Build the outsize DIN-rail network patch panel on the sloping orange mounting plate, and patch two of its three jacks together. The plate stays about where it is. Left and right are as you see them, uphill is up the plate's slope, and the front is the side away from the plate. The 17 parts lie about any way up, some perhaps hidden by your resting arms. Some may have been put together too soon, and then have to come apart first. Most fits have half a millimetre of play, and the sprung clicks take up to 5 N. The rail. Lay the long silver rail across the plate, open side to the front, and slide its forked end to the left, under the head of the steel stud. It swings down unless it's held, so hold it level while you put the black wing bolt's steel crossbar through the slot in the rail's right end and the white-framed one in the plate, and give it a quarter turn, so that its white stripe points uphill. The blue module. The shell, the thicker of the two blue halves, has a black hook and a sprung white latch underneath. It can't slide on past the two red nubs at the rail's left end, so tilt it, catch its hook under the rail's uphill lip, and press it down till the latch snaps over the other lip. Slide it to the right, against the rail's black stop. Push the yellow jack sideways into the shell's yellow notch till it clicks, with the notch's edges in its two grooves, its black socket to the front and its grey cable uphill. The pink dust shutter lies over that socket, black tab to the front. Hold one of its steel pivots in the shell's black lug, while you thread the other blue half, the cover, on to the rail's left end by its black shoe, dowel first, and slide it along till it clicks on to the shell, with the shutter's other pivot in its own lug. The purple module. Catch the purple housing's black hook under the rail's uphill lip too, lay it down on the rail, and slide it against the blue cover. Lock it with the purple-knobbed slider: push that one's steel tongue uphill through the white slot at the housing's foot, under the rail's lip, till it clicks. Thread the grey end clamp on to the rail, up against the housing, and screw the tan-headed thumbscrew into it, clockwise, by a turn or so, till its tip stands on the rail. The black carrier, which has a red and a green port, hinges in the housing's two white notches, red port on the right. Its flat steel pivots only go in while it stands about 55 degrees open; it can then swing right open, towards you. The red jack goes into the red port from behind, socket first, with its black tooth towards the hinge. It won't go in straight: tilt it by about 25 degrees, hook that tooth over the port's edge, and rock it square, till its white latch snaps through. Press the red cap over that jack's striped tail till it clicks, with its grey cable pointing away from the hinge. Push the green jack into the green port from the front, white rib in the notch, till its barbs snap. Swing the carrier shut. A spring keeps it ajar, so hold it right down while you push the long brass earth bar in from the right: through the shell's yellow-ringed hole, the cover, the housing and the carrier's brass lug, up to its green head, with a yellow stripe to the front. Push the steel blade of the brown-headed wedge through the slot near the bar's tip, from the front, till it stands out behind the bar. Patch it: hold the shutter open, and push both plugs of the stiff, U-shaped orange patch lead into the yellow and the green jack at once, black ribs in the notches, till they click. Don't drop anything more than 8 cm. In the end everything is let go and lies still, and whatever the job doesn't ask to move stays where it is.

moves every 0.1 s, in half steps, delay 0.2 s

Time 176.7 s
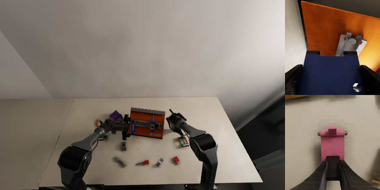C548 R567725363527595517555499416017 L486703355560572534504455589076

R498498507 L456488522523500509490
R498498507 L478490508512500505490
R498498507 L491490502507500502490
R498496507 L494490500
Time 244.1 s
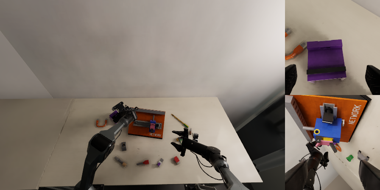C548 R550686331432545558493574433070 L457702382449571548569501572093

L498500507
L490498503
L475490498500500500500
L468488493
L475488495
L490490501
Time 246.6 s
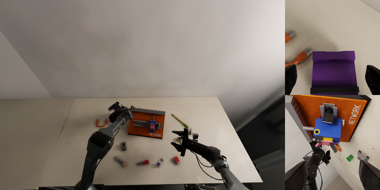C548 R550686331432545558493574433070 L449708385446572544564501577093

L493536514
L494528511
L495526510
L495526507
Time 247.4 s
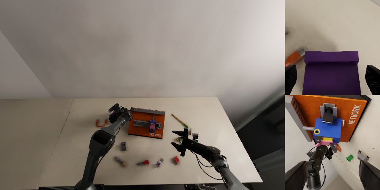C548 R550686331432545558493574433070 L447715388445571544563500578093

L495522504
L496518501
L496514501
L496512501
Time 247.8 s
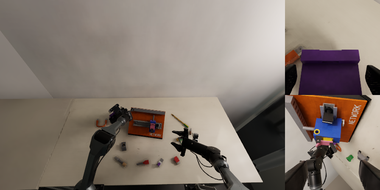C548 R550686331432545558493574433070 L447718388445571544563500578093

L496512501
L496512501
L496510501
L498504501
hold
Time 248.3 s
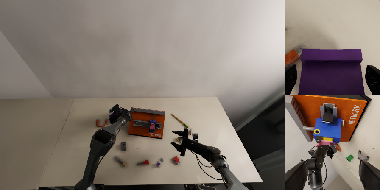C548 R550686331432545558493574433070 L447719388445571543562501578093

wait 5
L497504503
L494510505
L491514505
L494510505
L494508505
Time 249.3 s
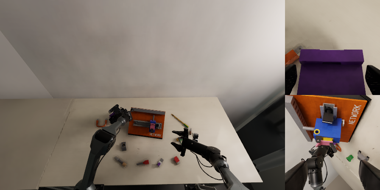C548 R550686331432545558493574433070 L446720389444571543562501578093

L492508507
L494506505
L497504503
hold
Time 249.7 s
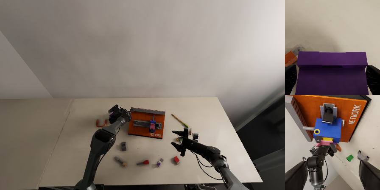C548 R550686331432545558493574433070 L445722389444571543562501578093

hold
hold
L500500500500500500460
L500500500500500500460
L500500500500500500460
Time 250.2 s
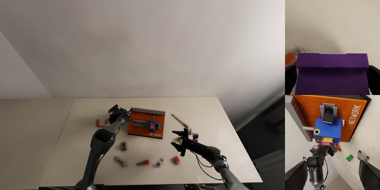C548 R550686331432545558493574433070 L445722390444571543562501578087

L500500500500500500460
L500500500500500500460
L500500500500500500460
hold
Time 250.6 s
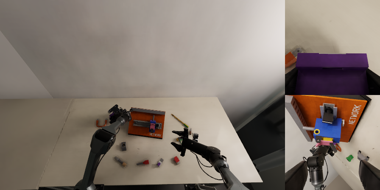C548 R550686331432545558493574433070 L445722390444571543562501578072

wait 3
R505516490501494486500
R510532481502488472500
R529560470507476444495
R548578461513466423495
R568580463518460408493
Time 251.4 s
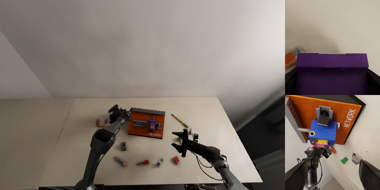C548 R551689330435551555503575434069 L445722390444571543562501578072

R583576465519456402495
R594562475520454401494
R599550483523452401500
R601530495527450403494 L499492498
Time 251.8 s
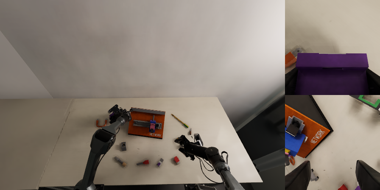C548 R560700325451572549545570444062 L445722390444571543562501578072

R603514506529448404495 L497484497499498498490
R598496516529446404494 L492466494
R593482523530446406500 L485446492
R580460534534446408495 L479420481
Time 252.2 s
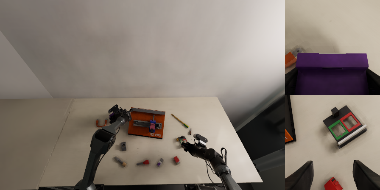C548 R576706323479584550587539471054 L445722390444571543562501578072

R566444543539444411500 L474404472
R543418556549448419495 L492398451492500494490
R522400563557450425500 L514400433484504485490
R501378565568452429495 L560422414474512467490
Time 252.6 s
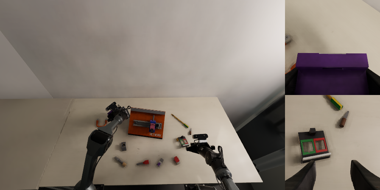C548 R591701328506577564599486508047 L442711389446572544562499578072

R489364564576454429500 L601444403470518452490
R474374549571452423495 L634472392467526444490
R466386534563456417500 L656490390468530438490
R453408516553456415500 L662488387471530435490
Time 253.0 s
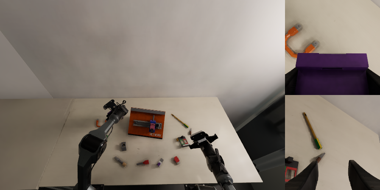C548 R592683339509546589579443522041 L451699378462585538566496575072

R440422507548454414500 L662480387475530434490
R418436494544450413500 L659464387480530433490
R403446486542446411500 L657450389483530431490
R390456470545442414500 L653434390487528430490
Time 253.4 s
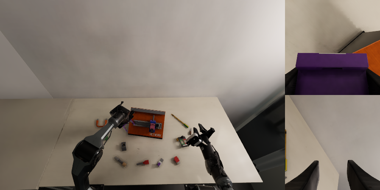C548 R585669343498517599538409516039 L475698360498597525572484568072

R382464461545440417500 L649422391488528428490
R372478443546436421500 L640408390491526428490
R369486430545434424500 L633396391493524427490
R368500413548430430500 L622384390494520426490
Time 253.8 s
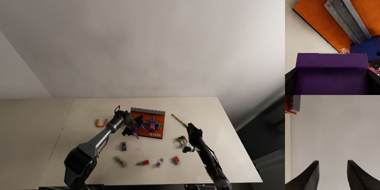C548 R569663339470502595486401498039 L498689343535592514571464560072

R369510399548426433500 L613376392493518424490
R379522393546428442500 L597392401496516427490
R391526391542430451500 L585410409497514429490
R419520422528450468500 L559444434499506443490
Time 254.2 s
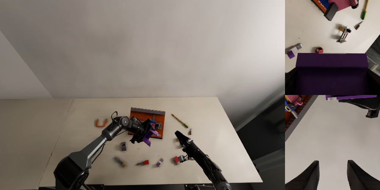C548 R548663326436499577456419462039 L516674327568573505558442556072

R444512453517470483500 L539466456502500456490
R472504479506486495500 L521476479503498473490
R490502495 L512478490505498485490
L506478492503500492490
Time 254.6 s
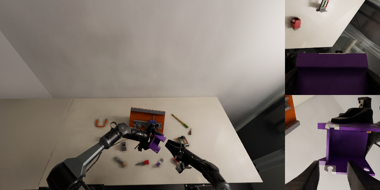C548 R535665314417501556456437436039 L526668317586552501542429556072

R500502503 L505480490502502493490
R501502504 L505482490502502493490
R501502504 L505482490502502493490
R501502504 L503484492502502493490
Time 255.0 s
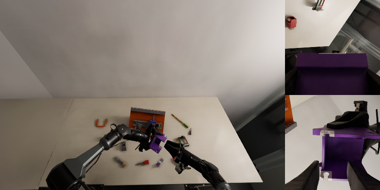C548 R534665313416501555456438435039 L526667317587549502540427556072

L502490493
L502496496
hold
hold
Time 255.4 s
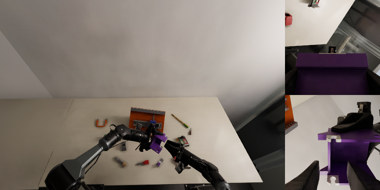C548 R534665314417501556456437436039 L527665317588547502538426555072

hold
hold
hold
hold
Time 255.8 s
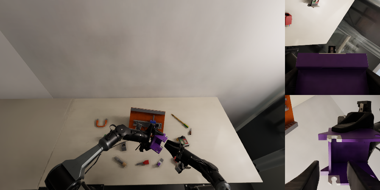C548 R535665314417501556457436436039 L527665316589546502538425555072

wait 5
R494502508499500498488
R489506515497498497488
R481504521500500497493
R475496526
R481492521506502498500
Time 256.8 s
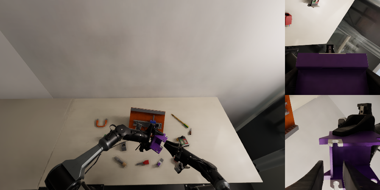C548 R533666314416503555458434438027 L527665316589546502538425555072

R484490521506502498500
R484492519
R482492518
R488492513
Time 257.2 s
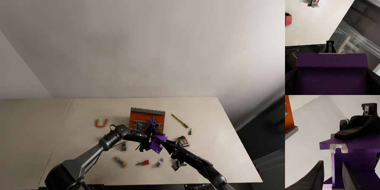C548 R530667317416503554457434438026 L527665316589546502538425555072

R489492512
R488490513
R486490515
R485490516
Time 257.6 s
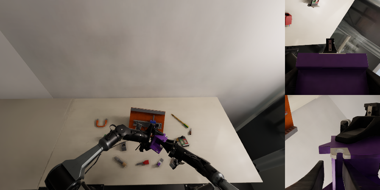C548 R528667319416503554457435438026 L527665316589546502538425555072

R489490512
R494490508
R497492505
R498490504
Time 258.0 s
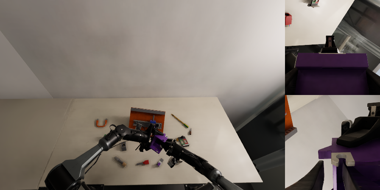C548 R526667320416504555457434438026 L527665316589546502538425555072

R498490504
R498492504
R498494504
R498496501
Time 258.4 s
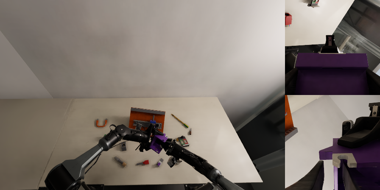C548 R525667321416504555456434438026 L527665316589546502538425555072

hold
hold
hold
hold
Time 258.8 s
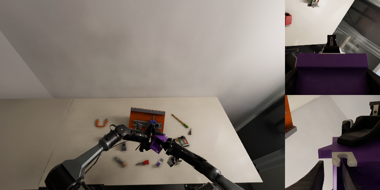C548 R525667321416504555456436437026 L527665316589546502538425555072

R502498499
R502496499
R502496499
R500496497
R500496497
R500494497
R500494497501500502474
R499496496501500502474
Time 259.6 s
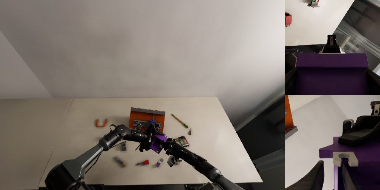C548 R525667321417504555456436438026 L527665316589546502538425555072

R500500497501500502488
hold
hold
hold
